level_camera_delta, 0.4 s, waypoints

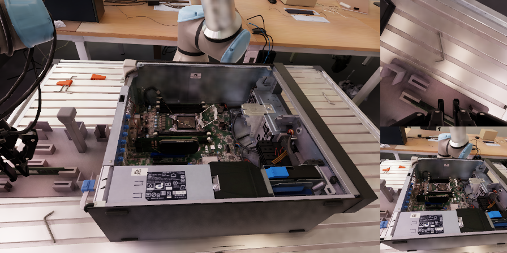R -318 393 226, 0 100 0, -86 0 -52, 16. Camera 484, 5 73 69, 100 -7 0

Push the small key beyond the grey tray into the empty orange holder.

R535516449500479500499
